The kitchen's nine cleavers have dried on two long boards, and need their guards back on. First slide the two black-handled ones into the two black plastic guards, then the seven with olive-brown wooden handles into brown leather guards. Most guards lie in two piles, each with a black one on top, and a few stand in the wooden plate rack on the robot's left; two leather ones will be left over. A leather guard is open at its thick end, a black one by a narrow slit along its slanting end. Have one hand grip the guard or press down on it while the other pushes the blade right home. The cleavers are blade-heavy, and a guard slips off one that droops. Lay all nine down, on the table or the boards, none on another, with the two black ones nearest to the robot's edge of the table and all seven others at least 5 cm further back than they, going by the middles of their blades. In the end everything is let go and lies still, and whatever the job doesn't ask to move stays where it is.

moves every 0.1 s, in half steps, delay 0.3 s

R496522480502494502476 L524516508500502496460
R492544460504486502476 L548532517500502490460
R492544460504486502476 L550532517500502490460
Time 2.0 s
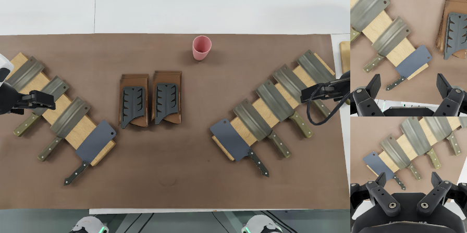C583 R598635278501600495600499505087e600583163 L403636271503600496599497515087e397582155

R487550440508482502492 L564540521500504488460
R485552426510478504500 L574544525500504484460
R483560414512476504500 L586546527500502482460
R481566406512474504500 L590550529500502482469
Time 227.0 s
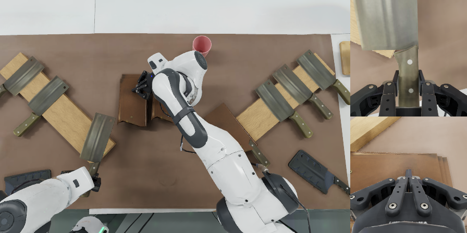C583 R452705302424564487496516599001e554640205 L427682215503600504596498474032e358595113

R504516498 L579484449484484502490
R504516498 L589484445484482502490
R504514498 L573490455484488504490
R504514498 L577498455484488504490
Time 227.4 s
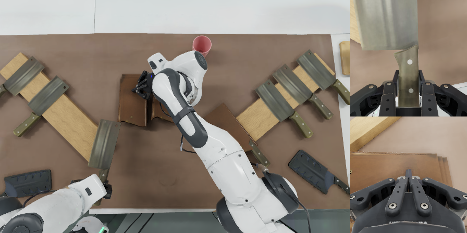C583 R452705302424563487496516599001e554640205 L435679209504600503598497480032e359594114

R504514498 L581506453482486504490
R504514498 L579510453482486504490
R504514500 L585524453482486506490
R504514500 L585534457482486506490
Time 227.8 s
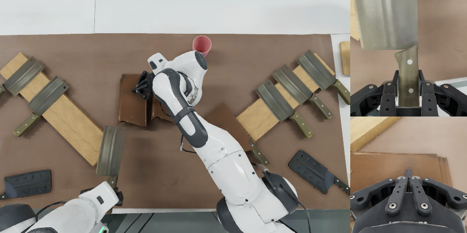C583 R452705302424563487496516599001e554640205 L447677203504600501599496489032e361592116

R504514498 L572534467484490504490
R504514498 L564544481484492504490
R504514498 L556546491484492502490
R504514500 L546540493486494502490
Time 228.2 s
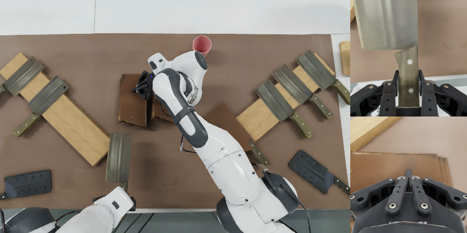C583 R452705302424563487496516599001e554640205 L456679199503600499600497495032e366589120

R506514500 L536538502486496502490
R504514498 L528534506488496502490
R504514498 L524532508488498502490
R506514498 L520530508488498502490
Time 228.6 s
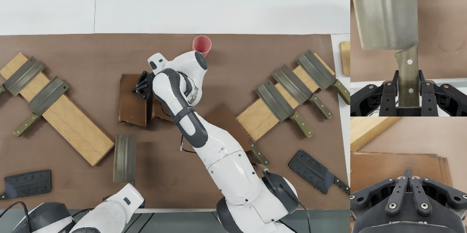C583 R452705302424563487496516599001e554640205 L459683200503600498600497498032e370587124

R506514498 L516526506488498502490
R504514498 L514526506488498500490
R504514498 L512526508488498500490
R506514498 L510528510488500500490
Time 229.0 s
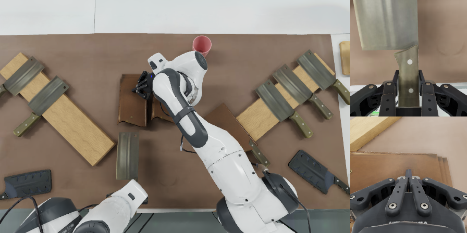C583 R452705302424563487496516599001e554640205 L461686202502600498600498499032e373585126

R506514498 L510528510488500502490
R506514498 L510524506488502502490
R506514498 L510522502490502502490
R506514498 L510518500490502502490
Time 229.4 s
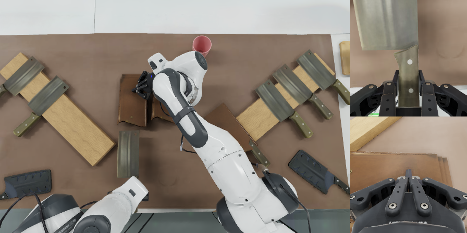C583 R452705302424563487496516599001e554640205 L461687203503600497600497500032e374585127

R506514498 L508518500490502502490
R506514498 L508516498490502502490
R506514498 L508516498490502502490
R506514498 L508518498490502502490
